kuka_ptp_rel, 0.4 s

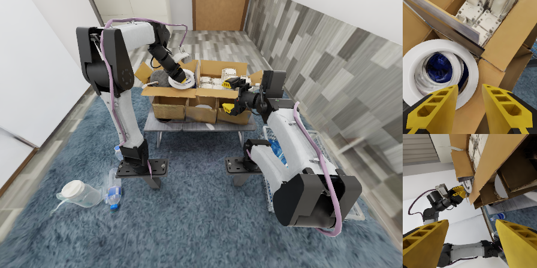R joints -4 30 26 -22 -48 77, 213 -121 460, 65 70 -29, -29 -13 -95, 79. L joints -13 104 96 -62 26 44, 385 69 435, 20 -49 -85, -88 -46 6, 39. Camera -248 -3 799, 61 -3 -79, -3 -100 2

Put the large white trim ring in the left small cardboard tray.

R: PTP_REL {A1 11.97, A2 2.86, A3 -5.13, A4 14.80, A5 12.01, A6 9.43}
R: GRIP(78.0)
L: PTP_REL {A1 -0.13, A2 0.82, A3 0.19, A4 0.55, A5 -0.04, A6 -0.25}
L: GRIP(38.2)
